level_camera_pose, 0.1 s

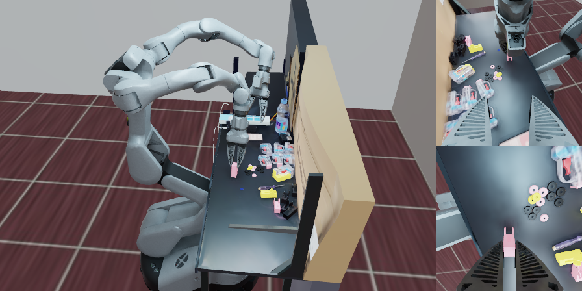R 80 1164 1542, -9 95 -30, 96 0 -29, 23. L 177 1048 1775, -21 82 -53, -93 0 38, 85. Camera 1239, 0 56 83, 100 0 0
R520791636491595470596500471023 L544762694479582447407500538085

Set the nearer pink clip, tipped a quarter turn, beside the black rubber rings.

R520793636491595470596500472000
